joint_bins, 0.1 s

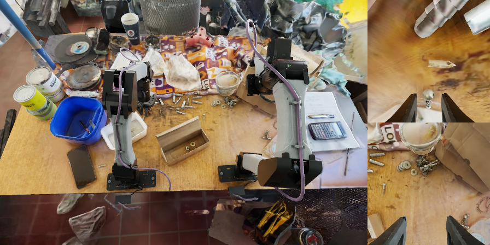R joints -9 66 79 -75 -4 -8, 250 -257 275, 47 0 -88, 0 -100 1, 37. L joints -10 128 90 -74 -3 9, 319 186 18, -35 12 -93, -33 -94 0, 23. Camera -179 25 874, 45 -3 -89, -7 -100 0

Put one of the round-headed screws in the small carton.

128 128 128 128 128 128 107 128 128 128 128 128 128 69
